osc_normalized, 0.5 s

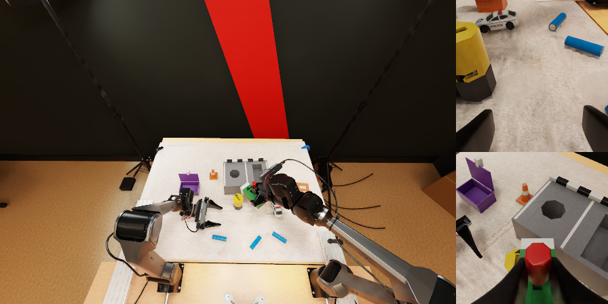R 279 -40 231, 59 49 -64, 64 -77 1, 17. L 227 114 51, -5 -92 -40, -100 6 0, 69. Camera -68 43 876, 63 4 -77, 2 -100 -3

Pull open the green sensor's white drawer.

[-0.288, 0.094, -0.025, 0.007, 0.005, 0.377, 1.00, 0.000, 0.000, 0.000, 0.000, 0.000, 0.000, -0.41]
